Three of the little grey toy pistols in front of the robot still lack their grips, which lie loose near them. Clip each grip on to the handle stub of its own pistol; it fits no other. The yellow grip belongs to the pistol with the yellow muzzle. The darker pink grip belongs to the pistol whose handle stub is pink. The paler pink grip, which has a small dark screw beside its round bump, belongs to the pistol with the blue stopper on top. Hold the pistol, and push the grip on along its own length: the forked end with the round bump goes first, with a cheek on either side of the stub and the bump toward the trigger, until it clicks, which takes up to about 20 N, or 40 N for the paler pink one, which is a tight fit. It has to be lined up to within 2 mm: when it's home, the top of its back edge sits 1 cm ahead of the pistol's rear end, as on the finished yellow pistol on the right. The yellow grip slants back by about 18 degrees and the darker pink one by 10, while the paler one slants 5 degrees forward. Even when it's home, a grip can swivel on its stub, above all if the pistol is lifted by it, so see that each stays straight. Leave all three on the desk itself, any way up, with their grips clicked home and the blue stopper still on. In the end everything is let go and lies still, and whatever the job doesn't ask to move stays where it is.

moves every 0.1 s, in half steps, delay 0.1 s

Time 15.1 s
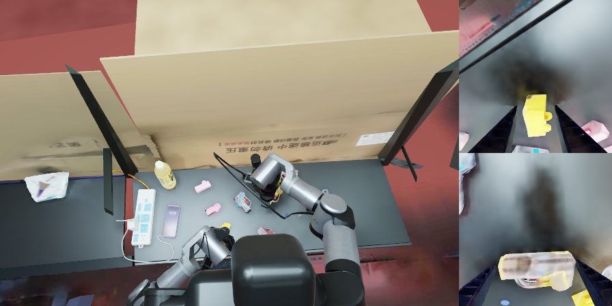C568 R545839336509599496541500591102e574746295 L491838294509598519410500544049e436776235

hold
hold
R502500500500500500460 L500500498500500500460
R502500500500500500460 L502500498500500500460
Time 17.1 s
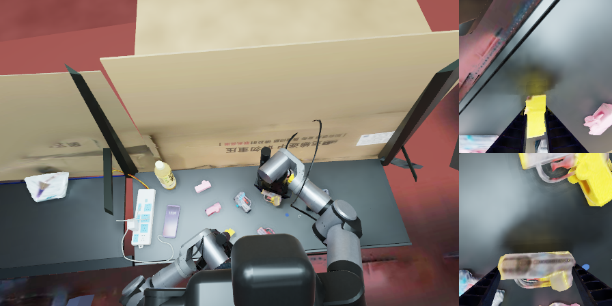C568 R544831334506600496583493444085e581751290 L492833287511598517427496568023e430773237

R463488449500540506490 L508496474500516502490e486492505
R465488454502520506490 L503496482502510500490e485492507
R469492454502518506490 L505498488502510500490
R462496445500524506490e521510483 L505500488502512500490
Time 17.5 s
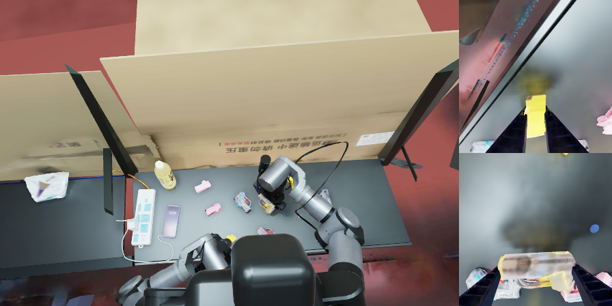C568 R537829324502600496568496427085e584756285 L493833283511598516433495575023e428772237

R460500441500524506490e521508485 L505500488502512500490
R462500441500520504490 L505502490502512500490
R458500437500522506490 L505504490500512502490
R458500439500522506490 L503504492500510502490
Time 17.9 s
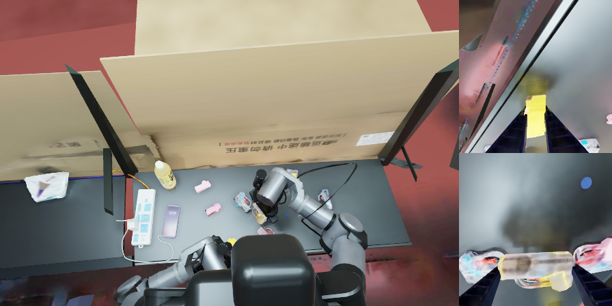C568 R529829313497600496553498416085e587759281 L494834280511598515440495580023e426772237

R458506439500524506490e507516478 L502504494502512500490
R462508443500524506490e507510482 L502506494502512500490
R471508452500518504490 L502504494500510502490
R480506469500512504490 L502502498500506500490
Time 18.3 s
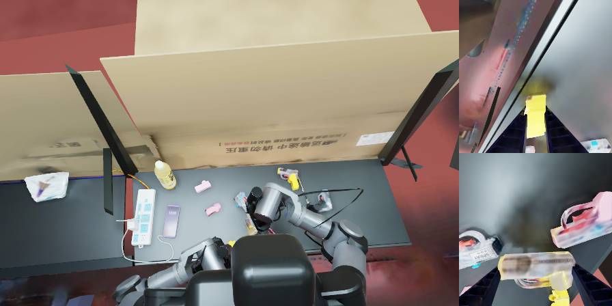C568 R522830302493600497538500408085e588762276 L494836279512598515446494584023e426771237

R484514477498510504490 L502502498502506500490
R487520483498512504490e504502494 L500502496502506500490
R489520483498510502490e504500496 L500502496500506500490e493496512
R495516488500508500490 L500502498e495496514
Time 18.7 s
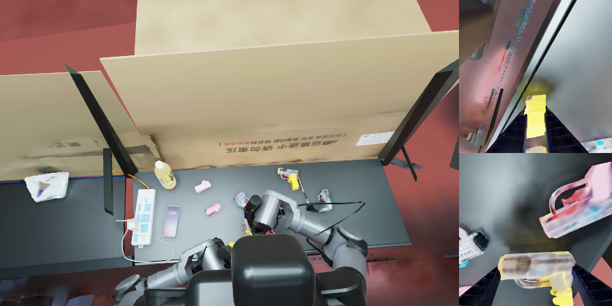C568 R519833298490599497531500405085e588764274 L494836278512598514450494586022e425771238

R495514492500508502490 L502500502502504500490
R495510490498506502490 L502500500
R495508492498506502490 L502500502500504500490
R492510493
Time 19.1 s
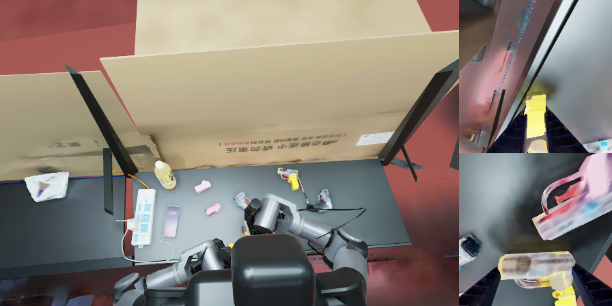C568 R518836297489599497527500404085e588765272 L494837277512598514452494587022e424770239

R494510494500506500490 L502500502
R495508492500506500490 L502500502502502500490
R496504494e504498502
R496502498e504494506
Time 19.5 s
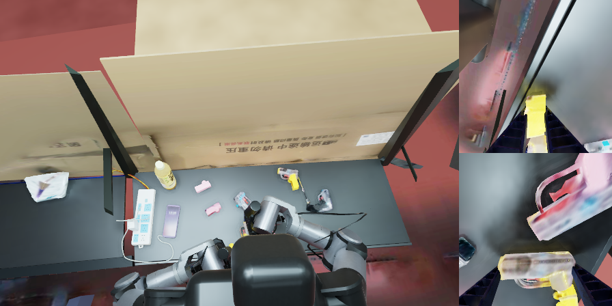C568 R518837296489599497524500403085e588766271 L495837277512598514453493588022e424770239

hold
hold
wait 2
L507502511508496501490
L513504519516492501490
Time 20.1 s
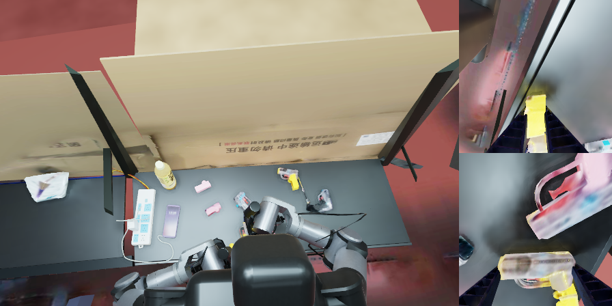C568 R518837296489599497524500403085e588765272 L495837279511598518452490587022e425771239

L523504514510494499490
L524502508
L521498511
L517498511
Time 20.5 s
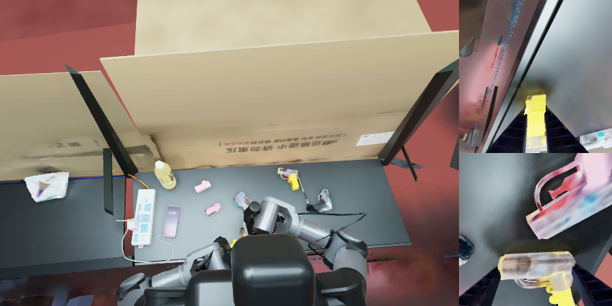C568 R518837296489599497524500403085e588765272 L499837282512597522450486586022e428772239

L513500509
L512500507
L510500505
L510500505
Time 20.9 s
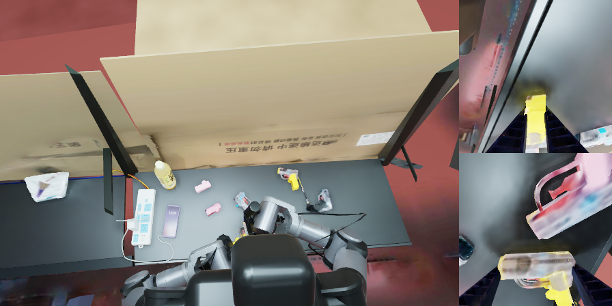C568 R518837296489599497524500403085e588765272 L502837283512597522450486585022e431773241

L510500505
L508500505
L504500502
hold
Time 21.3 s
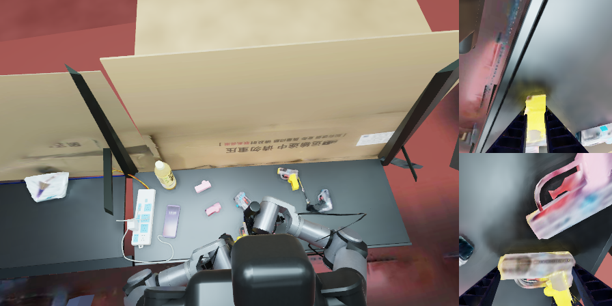C568 R518837296489599497524500403085e588765272 L503837284511597522450486585022e433774242

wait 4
L508498505
L513496509502500502490
L512498507
R496498496 L510498505502502498490
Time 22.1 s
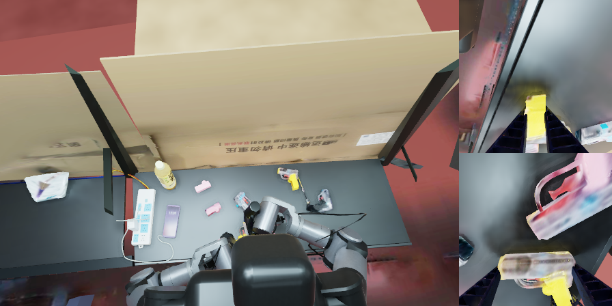C568 R518837296489599497524500403085e588765272 L504837285510597523450486585022e434774243

R490496493500498504490 L512494507
R487496491 L514492507502502496490
R485496489498498506490 L515492509504502496490
R481496487498498506490 L519490511504502494490
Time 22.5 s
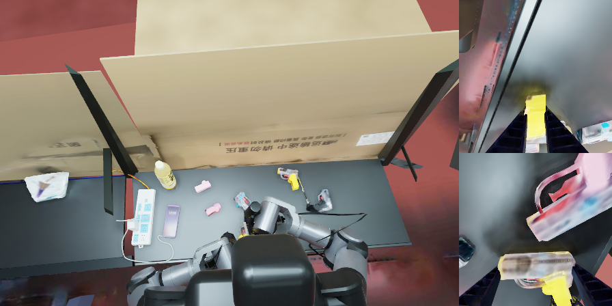C568 R518837296489599498524500403085e589765272 L505837285511597523450486586022e435774243

R477494484498498506490 L523488512505502492490
R477494484498496506490 L521488511505502492490
R481496487498496506490 L517490511504500494490
R481496487498498506490 L515490511504500496490
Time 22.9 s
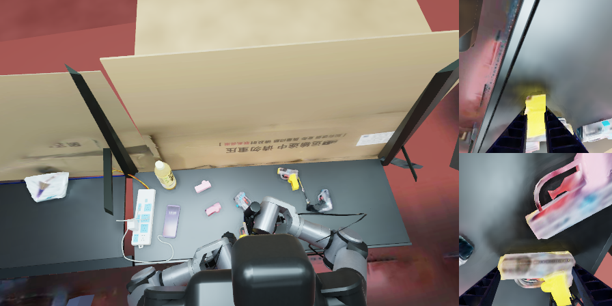C568 R518837296488599498524500403085e588765272 L506837286512597523450486586022e435774243

R483496487498498506490 L515490511504500496490
R483496487496498506490 L515490511504502494490
R483496487498498504490 L515490511504502494490
R481496487 L515490511504502494490
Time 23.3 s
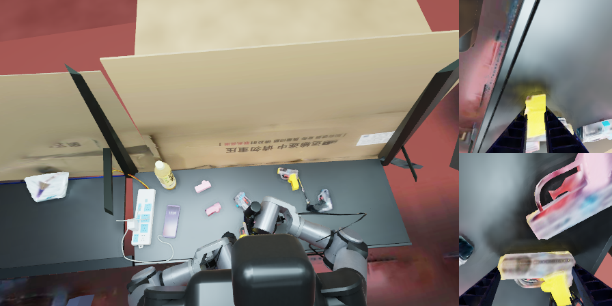C568 R518837296488599497524500403085e589765272 L506837286512597523450486586022e435774243

R481496487 L515488511504500494490
R483496487498498506490 L515488509504500494490
R483496487498498506490 L515488509504500494490
R483496487498498506490 L515488511504502496490
R483496487496498506490 L515490511504502496490
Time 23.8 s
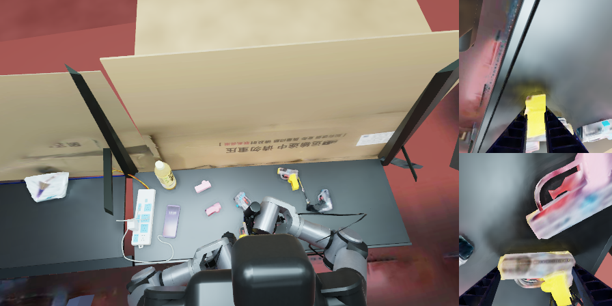C568 R517837296488599498524501403085e588765272 L506837286511597523450486586022e435774243

R483496487496498504490 L517490509504502494490
R483496487 L517490509504500494490
R483496487 L515490509504500494490
R483496487498498506490 L515490509502500494490
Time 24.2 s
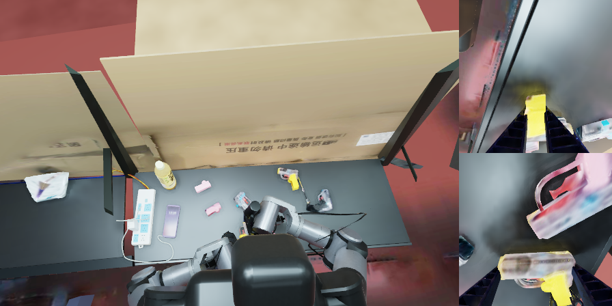C568 R518837296488599497524500403084e588765272 L506837286511597523450485585022e435774244

R483496485498498506490 L515490509502502494490
R483496485498498506490 L515490509504502494490
R481496487 L515490511504500494490
R483496487 L515490511504500496490
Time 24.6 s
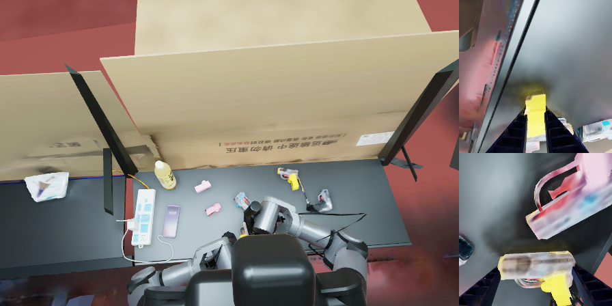C568 R518837296488599497524500403084e588765272 L506837286512597523450486586022e435774244

R483496487 L515490509504500496490
R483496487 L515490509504502494490
R481496487 L515490511504502494490
R483496487 L515490511504500494490
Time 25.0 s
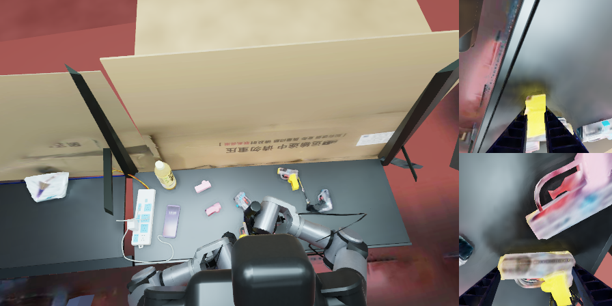C568 R518837296488599497524500403084e588765272 L506837286511597523450486586022e435774244

R483496487 L515490509504500494490
R483496487 L515490509504500494490
R487498491498498504490 L511494509504500496490
R490502493498498502490 L510498507
R492504493 L508500505504500498490
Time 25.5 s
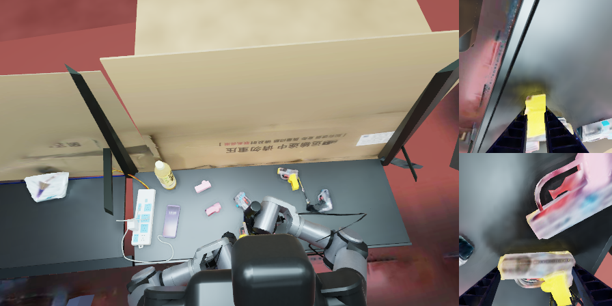C568 R518837296488599497524500403084e588765272 L506837286512597523450485585022e435774243

R494504494500500500490 L504502500
R498504496 L502504500
R502506498 L500506498500500500490
R502504498 L500504498
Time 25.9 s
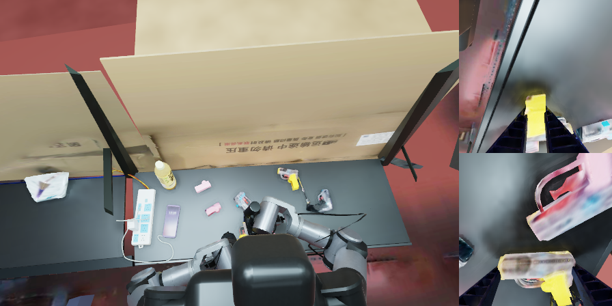C568 R517838296488599497524500403084e588765272 L506838286512596524450484585022e435774243

hold
hold
hold
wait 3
R500500500500500498519 L500500500500500500514
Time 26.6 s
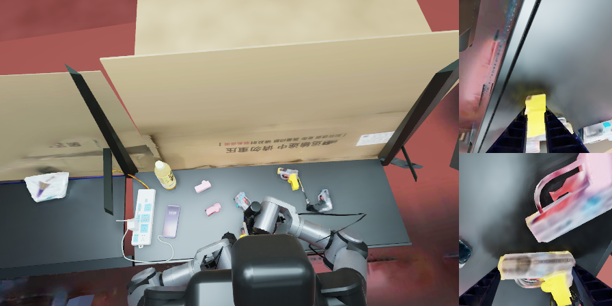C568 R518839296488599497524500403084e588765271 L506838286511596524450484585022e435775243

R500500500500500498519 L500500500500500500513
R500500500500500500516 L500500500500500500511
hold
hold
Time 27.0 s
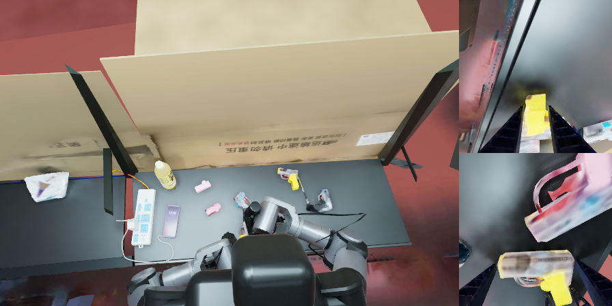C568 R518839296488599497524500403102e588765272 L506838286511596524450484585033e435775243

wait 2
R502470500502496498500 L500478498
R506440500504492496500 L502456494
R524446496507484492500 L502452506
R547470489509478487500 L493460516498500498500
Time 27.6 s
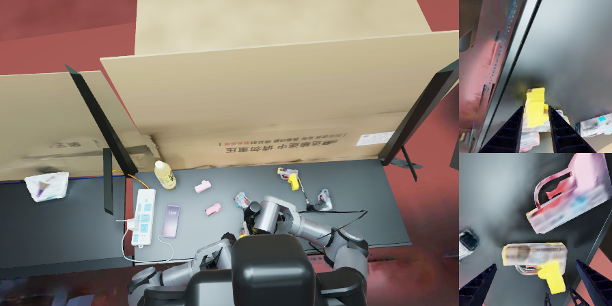C568 R520831295492600499529501404102e590763274 L506832285511597524450485585033e434774244

R535488488509440491500 L471480536496500498500
R508496497506404498500e507458549 L458494553496498496500
R500498502502436500500e501466540 L465500544
R504500504504440498500 L467500542498498498500
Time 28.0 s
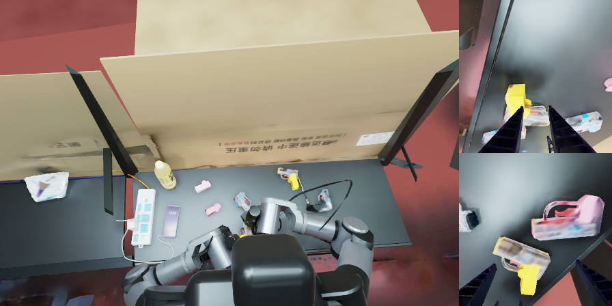C568 R524829294495600500570504428102e592757280 L499830292512597521449488585033e431772247

R502502500504412498500 L463502548494500498500
R502500502504434498500 L463502546
R502500504504436498500 L465502546498498498500
R502502500502412498500 L461504549494498496500
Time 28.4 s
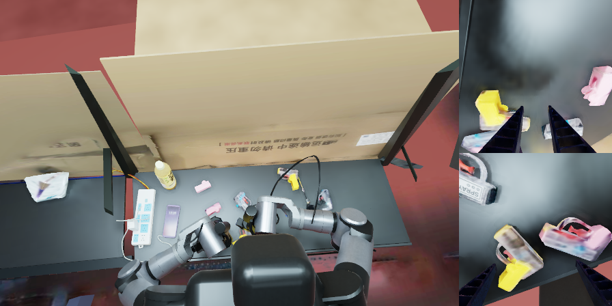C568 R524829294495600501597505476102e591752286 L493831299515597517449493586033e426769250

R502500502502434498500 L463500546
R502500502504434498500 L465500544496498498500
R500500500504410500500 L461504549494500498500
R500500500502434500500 L461502547e495492512
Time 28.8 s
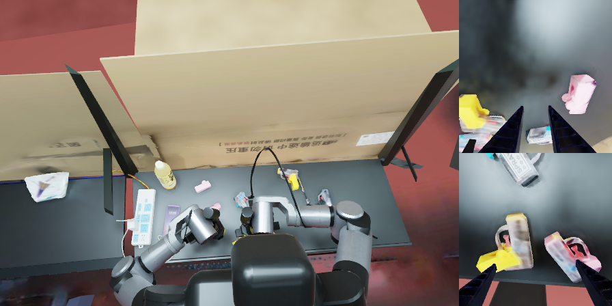C568 R524829294495600500593504536102e588748290 L485831309516598513448497585033e423766253

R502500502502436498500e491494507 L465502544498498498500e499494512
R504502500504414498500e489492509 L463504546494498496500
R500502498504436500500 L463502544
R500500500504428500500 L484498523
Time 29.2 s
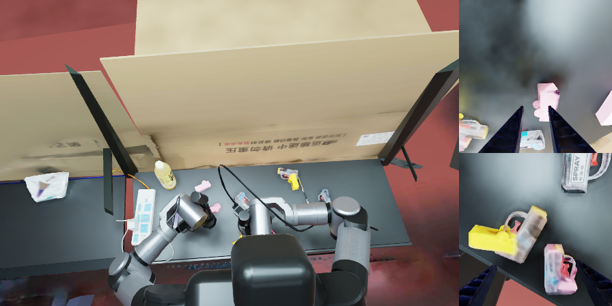C568 R524829294495600500566503575102e586745293 L478832317517598511447500585033e422764256

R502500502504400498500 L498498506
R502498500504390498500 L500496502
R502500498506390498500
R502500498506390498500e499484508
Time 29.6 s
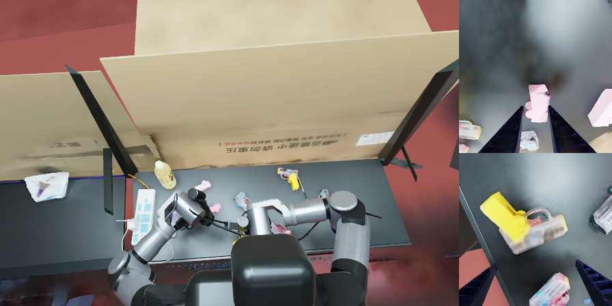C568 R524829294496600500493499600102e585740296 L477832317517598511447500585033e422764257

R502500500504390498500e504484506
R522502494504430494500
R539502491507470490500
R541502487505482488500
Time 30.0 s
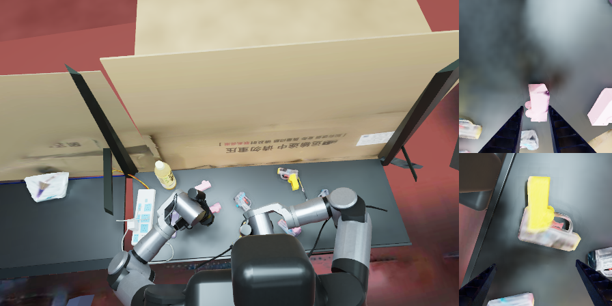C568 R528830293499600502443498582102e586737297 L477832317517598511447500585033e422763257

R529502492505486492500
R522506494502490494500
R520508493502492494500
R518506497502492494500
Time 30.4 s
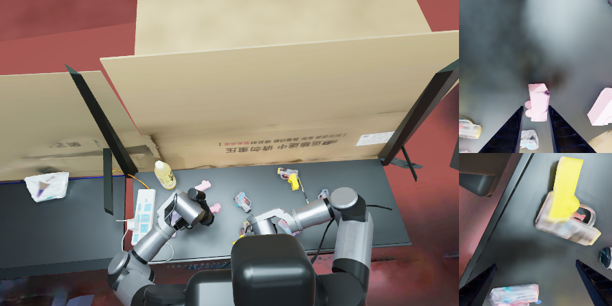C568 R533830292504600505437498577102e586737297 L477832318517598511447500585033e422763257

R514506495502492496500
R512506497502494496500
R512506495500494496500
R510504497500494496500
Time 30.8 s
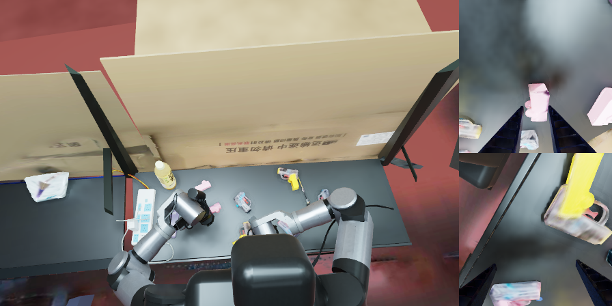C568 R535832291506600506433499574102e586737297 L477832318517598511447500585033e422763257

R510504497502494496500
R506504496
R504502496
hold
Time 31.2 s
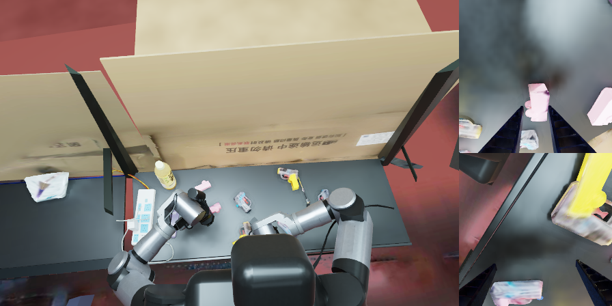C568 R536832291507599507431500573102e587737297 L477832318517598511447500585033e422763257

hold
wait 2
R529500510 L500504502498498500514
R557500522 L502508504498498500514
R570500527 L502508504500500500508
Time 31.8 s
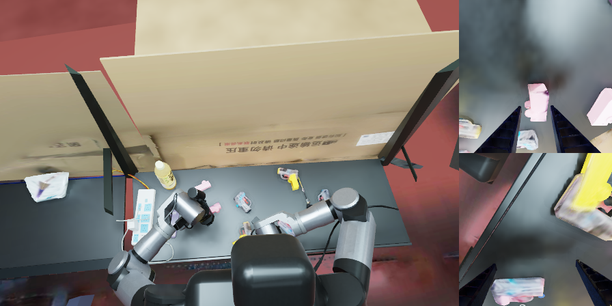C568 R542832293508599508431500573102e591735296 L478832318517598511446500584046e422763257

R543500515 L502506500
R543500515 L500508500
R547500517 L500510500
R553502520 L500510500
